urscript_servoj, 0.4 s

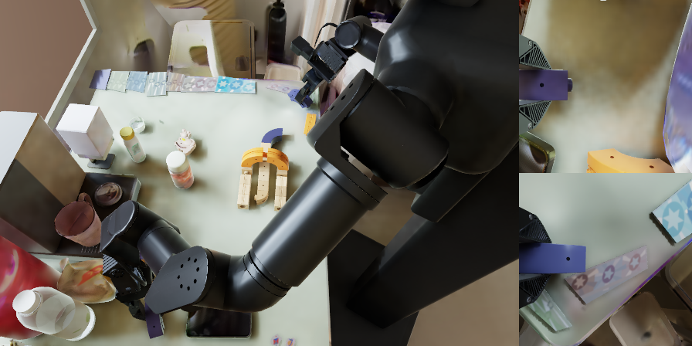R joints 7 -14 -10 -108 -39 77 -24, 347 -323 39, 31 -6 -95, -18 -98 0, 33. L joints -29 53 -51 -74 -10 63 -60, 312 531 41, -22 19 -96, -66 -75 1, 33. Camera -10 539 986, 28 -45 -85, -85 -53 0
servoj([0.1187, -0.2397, -0.1730, -1.8931, -0.6850, 1.3520, -0.4196]) # right
rq_move(173) # right
servoj([-0.5022, 0.9298, -0.8922, -1.2892, -0.1769, 1.1049, -1.0479]) # left
rq_move(173) # left

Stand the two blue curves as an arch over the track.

servoj([0.1122, -0.4900, -0.0248, -2.1618, -0.9969, 1.5593, -0.5787]) # right
rq_move(200) # right
servoj([-0.5619, 1.0994, -1.0041, -1.6494, -0.2421, 1.0882, -1.2836]) # left
rq_move(197) # left
